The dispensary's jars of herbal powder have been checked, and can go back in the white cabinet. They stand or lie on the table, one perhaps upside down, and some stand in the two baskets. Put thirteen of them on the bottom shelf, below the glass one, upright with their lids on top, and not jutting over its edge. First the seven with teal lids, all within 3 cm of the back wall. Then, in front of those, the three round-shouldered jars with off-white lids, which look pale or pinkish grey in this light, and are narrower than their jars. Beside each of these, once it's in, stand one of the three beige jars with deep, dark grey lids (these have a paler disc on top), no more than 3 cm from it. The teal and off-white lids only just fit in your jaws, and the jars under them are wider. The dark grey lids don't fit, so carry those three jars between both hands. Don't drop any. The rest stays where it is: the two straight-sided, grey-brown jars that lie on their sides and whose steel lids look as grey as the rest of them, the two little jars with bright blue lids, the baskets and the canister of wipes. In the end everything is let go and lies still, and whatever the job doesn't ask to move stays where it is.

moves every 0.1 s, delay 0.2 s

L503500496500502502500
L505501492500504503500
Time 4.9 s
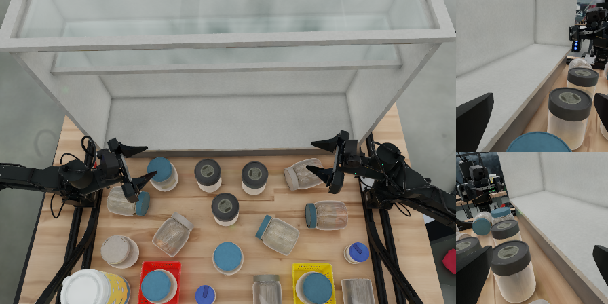C565 R554716347404507528529518594080 L443715342591509540540500408080

L512501480499509506500
L517502472498513508500
L523502461498516510500
L527503455497518512500
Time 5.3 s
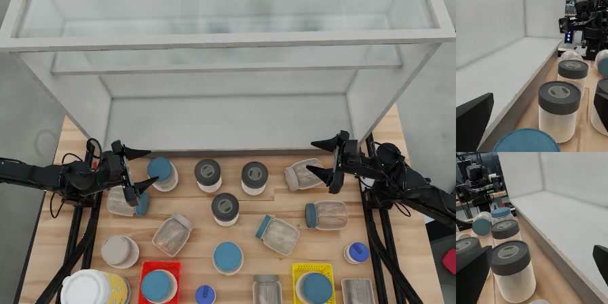C565 R554716347404507528529518594080 L447716336594517529530502404080

L530502451495517512500
L531503451493515512500
L532505450493513511500
L534507452494510510500
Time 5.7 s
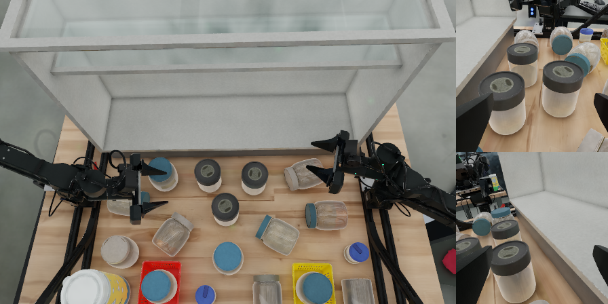C565 R554716347404507528529518594080 L458718317593535506507500400080

L536510452497510508500
L537513454500509507500
L538516455502509507500
L539518454503510507500
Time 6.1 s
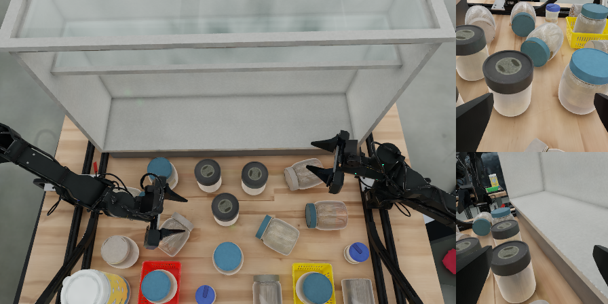C565 R554716347404507528529518594080 L472723298587548492493495400080

L535518461504509506500
L531515467504507505500
L521512479503504504500
L514507487501503502500
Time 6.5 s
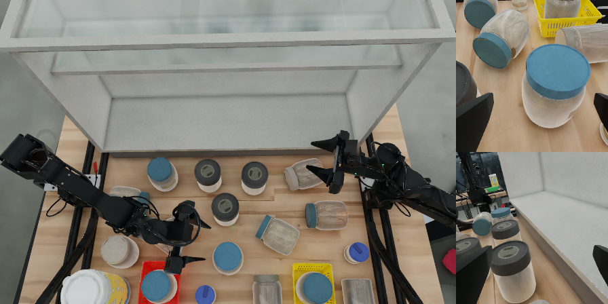C565 R554716347404507528529518594080 L486731283581556485482499402080

L506504495
L502501498
hold
hold
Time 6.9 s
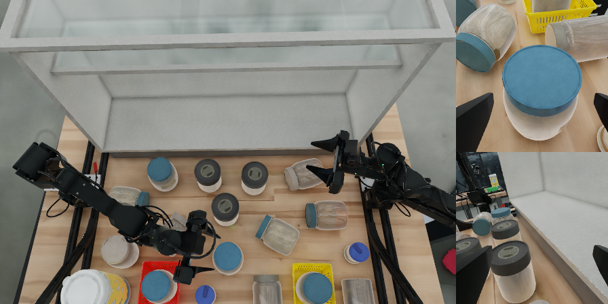C565 R554716347404507528529517594080 L489733280580558483479500402080

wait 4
L506501499
L513502497499500499500
L517504497
L517506497
L515505497
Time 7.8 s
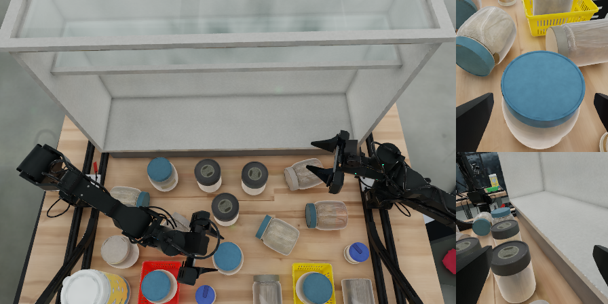C565 R554716347404507528529517594080 L493734279580557483480499402080

L513505498500500499500
L510503498
L507502499
L504501500
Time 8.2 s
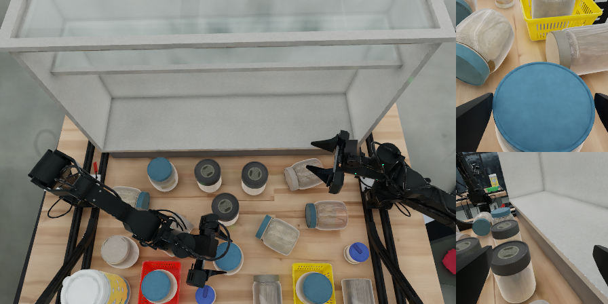C565 R554716347404507528529517594080 L498736278581557483480499402080

L502501500
L501500500500500500460
L501499500500500500460
L500498501500500500460
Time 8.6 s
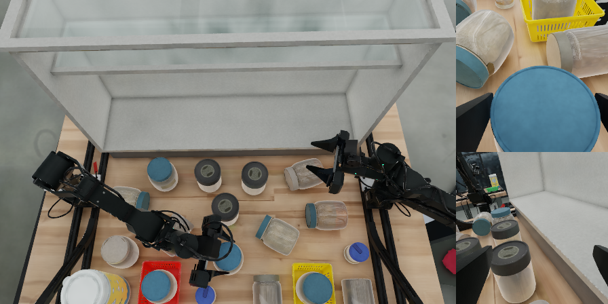C565 R554716347404507528529517594080 L499736278581557483480499402076

L500496501500500500460
L500493500500500500460
L500490500
L500481500
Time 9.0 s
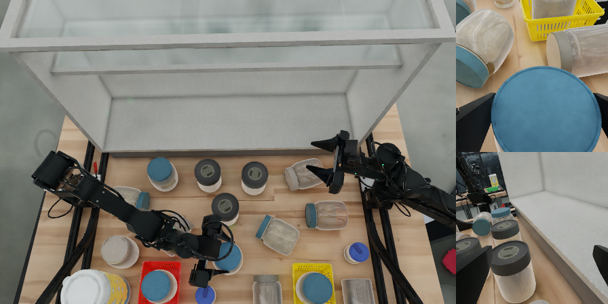C565 R554716347404507528529517594080 L498736278580558483479500402075

L500475501
L501477500
L500483500
L500492501
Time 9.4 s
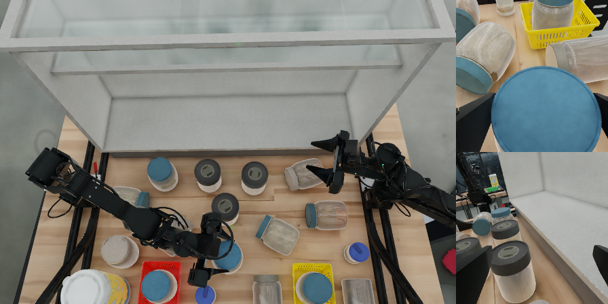C565 R554716347404507528529517594080 L499728278580557483479500402075

L500496500
L501498500
L501497500
L501498500
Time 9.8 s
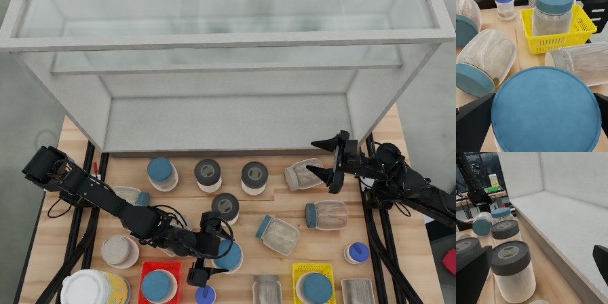C565 R554716347404507528529517594080 L499726278580557483479500402075

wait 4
L499493502500499500490
L499487505500498500490
L499470516500493500490
L500458525499489500490
L499454542499483501490
L497456552498479501490
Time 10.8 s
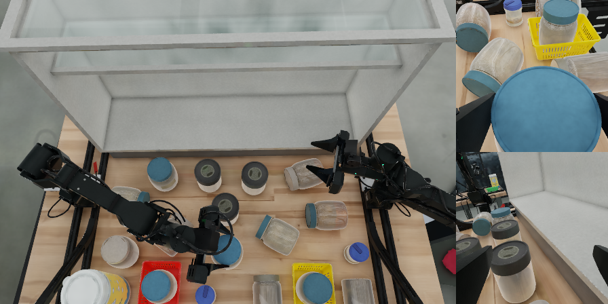C565 R554716347404507528529517594080 L499716283581557490487500401075

L496466563498475501490
L496476568498474501490
L496486572499474501490
L496490572500475501490
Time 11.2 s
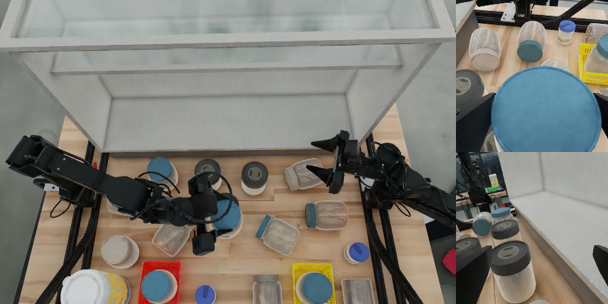C565 R554716347404507528529517594080 L498702306580558515520498402075

L497495572501476500490
L498496573502476500490
L498502573502476500490
L498504572501477500490
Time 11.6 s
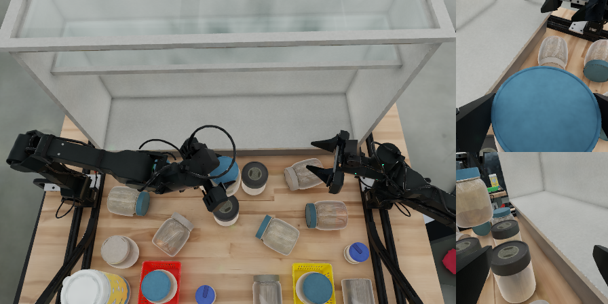C565 R554716347404507528529517594080 L498699336570558542551499414075

L497508572501477500490
L497509572500477500490
L496511572500477500490
L496511572499477500490
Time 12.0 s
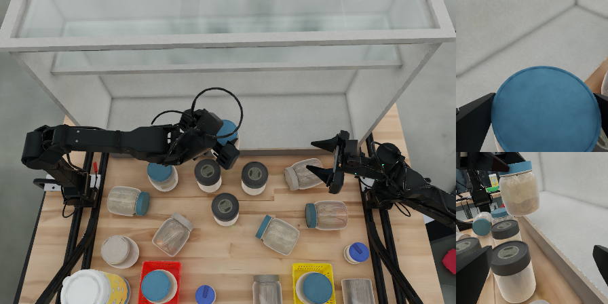C565 R554716347404507528529517594080 L497701365553557563576501435075

L496512566499479500490
L497511559499481499490
L498510541500487500490
L500511527500492500490
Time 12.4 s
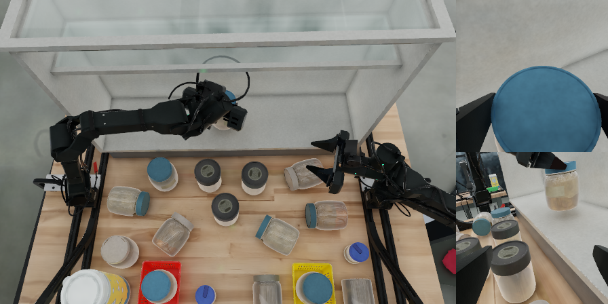C565 R554716347404507528529517594080 L496706392533558575592500460075

L500509512500497500490
L500508505
L500505500
hold
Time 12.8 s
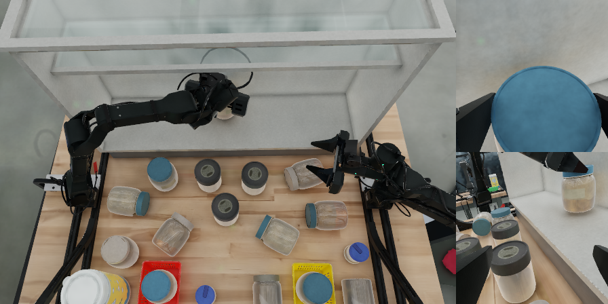C565 R554716347404507528529517594080 L495710399528558577594499467075

hold
hold
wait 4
R498499494501497499500 L500500500500500500514
R496499487502493498500 L500500500500500500505
